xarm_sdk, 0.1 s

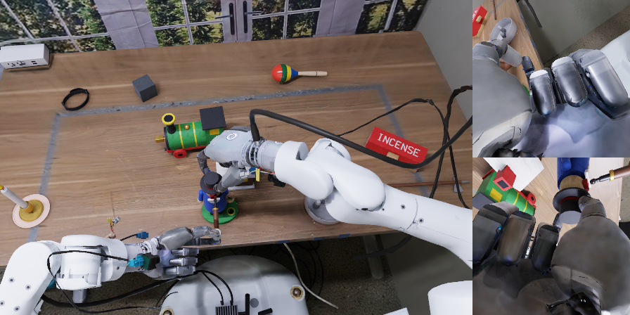R 395 1 185, -6 24 -97, -94 -34 -2, 29, tips -45 -150 226, -43 -190 227, -17 -148 123, 4 -150 118, 19 -160 112. L 285 14 126, -11 -99 1, -14 0 -99, 26, tips -68 143 223, -69 180 224, -34 144 125, -13 145 122, 3 153 113. Camera 44 12 879, 50 -9 -86, -17 -98 0
right.set_servo_cartesian([395.3, 1.2, 184.6, -178.7, 14.1, -70.1])
right.set_gripper_position(255)
right.move_thumb(-45.0, -150.0, 226.2)
right.move_index(-42.7, -189.9, 227.2)
right.move_middle(-16.6, -148.4, 122.8)
right.move_ring(3.8, -149.8, 117.7)
right.move_little(19.0, -160.1, 111.8)
left.set_servo_cartesian([285.3, 14.1, 126.2, -89.2, -8.2, 173.3])
left.set_gripper_position(232)
left.move_thumb(-67.7, 142.5, 222.8)
left.move_index(-68.8, 180.2, 224.1)
left.move_middle(-34.4, 144.1, 124.5)
left.move_ring(-12.7, 144.9, 121.9)
left.move_little(3.4, 152.5, 113.5)

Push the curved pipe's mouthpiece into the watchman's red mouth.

right.set_servo_cartesian([395.3, 1.2, 184.5, -178.7, 14.1, -70.1])
right.set_gripper_position(0)
right.move_thumb(-45.1, -149.9, 226.2)
right.move_index(-42.6, -189.6, 227.2)
left.set_servo_cartesian([286.9, 16.0, 125.7, -88.4, -8.1, 173.3])
left.set_gripper_position(0)
left.move_thumb(-67.7, 142.4, 222.8)
left.move_little(3.4, 152.7, 113.3)
